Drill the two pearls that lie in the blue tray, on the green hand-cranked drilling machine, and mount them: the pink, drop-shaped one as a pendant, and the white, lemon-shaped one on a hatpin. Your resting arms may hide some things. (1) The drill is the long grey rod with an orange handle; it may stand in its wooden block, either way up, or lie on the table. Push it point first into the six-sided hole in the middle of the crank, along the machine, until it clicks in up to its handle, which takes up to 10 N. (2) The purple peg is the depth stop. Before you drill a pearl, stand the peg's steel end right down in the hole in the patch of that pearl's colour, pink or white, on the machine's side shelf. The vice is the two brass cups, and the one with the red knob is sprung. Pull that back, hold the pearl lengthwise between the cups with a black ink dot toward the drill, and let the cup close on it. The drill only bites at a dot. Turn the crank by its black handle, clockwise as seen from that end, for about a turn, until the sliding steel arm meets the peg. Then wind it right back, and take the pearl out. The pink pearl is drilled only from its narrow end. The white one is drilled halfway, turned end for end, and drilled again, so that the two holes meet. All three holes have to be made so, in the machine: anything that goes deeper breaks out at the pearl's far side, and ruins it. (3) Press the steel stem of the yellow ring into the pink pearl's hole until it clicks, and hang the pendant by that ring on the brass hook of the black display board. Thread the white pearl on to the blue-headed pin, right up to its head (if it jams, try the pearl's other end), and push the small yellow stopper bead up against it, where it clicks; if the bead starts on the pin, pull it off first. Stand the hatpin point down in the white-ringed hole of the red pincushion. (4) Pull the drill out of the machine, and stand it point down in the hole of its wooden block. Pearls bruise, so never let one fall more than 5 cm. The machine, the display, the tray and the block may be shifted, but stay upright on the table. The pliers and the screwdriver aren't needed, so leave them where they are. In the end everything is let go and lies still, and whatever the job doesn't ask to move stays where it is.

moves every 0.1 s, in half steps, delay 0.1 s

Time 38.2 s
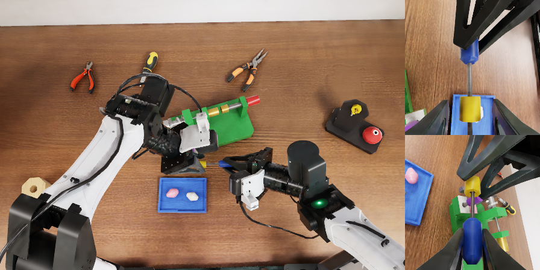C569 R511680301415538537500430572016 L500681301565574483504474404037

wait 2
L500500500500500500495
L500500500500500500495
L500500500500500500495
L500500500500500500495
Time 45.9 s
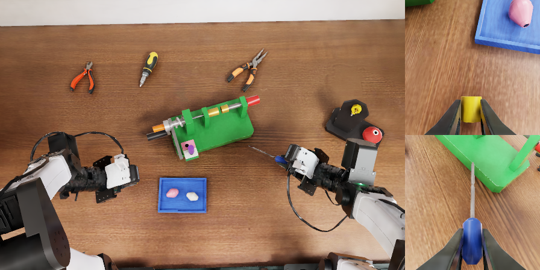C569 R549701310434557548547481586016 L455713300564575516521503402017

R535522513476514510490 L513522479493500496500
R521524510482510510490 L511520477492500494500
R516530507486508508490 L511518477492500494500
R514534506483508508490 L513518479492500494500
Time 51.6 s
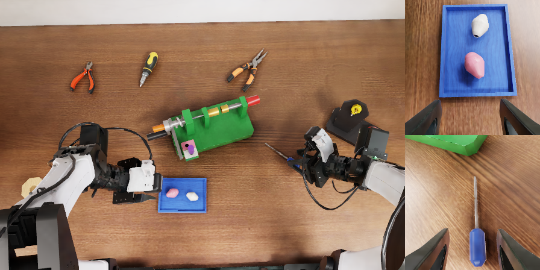C569 R558708315434565539567526570043 L471706292563578497496499400050

R491478531476516513500 L555466504508526514500
R491482531472516514500 L561466502508528517500
R493484530475514511500 L557468503508524514500
R491480531474516514500 L555490502508522514500
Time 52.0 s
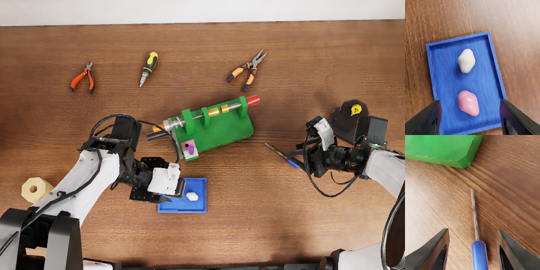C569 R557705319433565535570540559043 L482702290556581486478499403050

R489480534470518515500 L555514499507522513500
R490482530476516513500 L542518500506518511500
R487480532474516514500 L520510509506508509500
R487478532469518517500 L506496517506500506500
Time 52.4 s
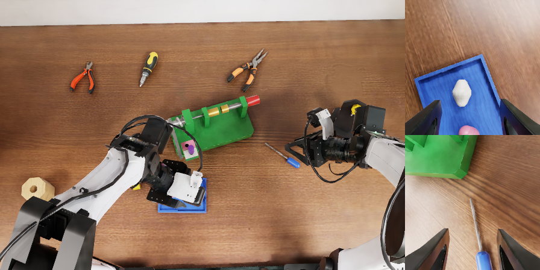C569 R556704322431565531571553546043 L491705287550584479466497406050

R486478540465522521500 L504492518507500504500
R484476541465522521500 L504492518508500503500
R481476541462524521500 L504492516507502501500
R481474541460524522500 L503492517507502501500
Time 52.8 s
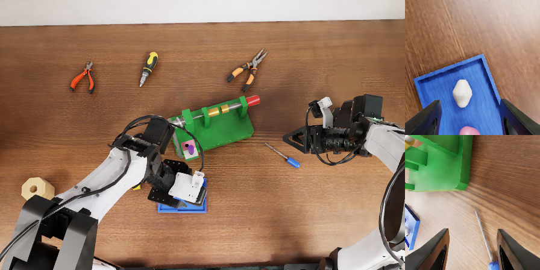C569 R555702327428564527569567526043 L491705288549585480466497406050

R481474541460524522500 L503492514507502501500
R483474540460524522500 L501496507
R480476540460522522500
R480476540460522522500
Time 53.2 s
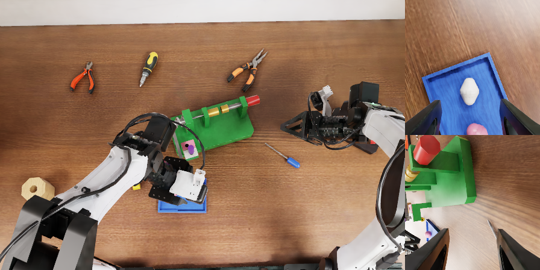C569 R553700332424561523562578501043 L491704289548586482466499406050

R480476540460524522500
R481474538460524522500
R481474538459524524500
R480474540459522524500
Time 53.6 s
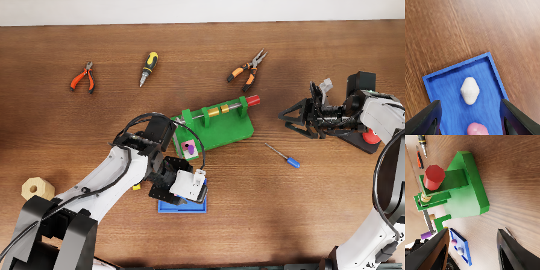C569 R551698337420556521552582477043 L491704289548586482466500406050

R479476538459522524500
R476476538459522524500
R474476537457522522500
R474478534457522522500
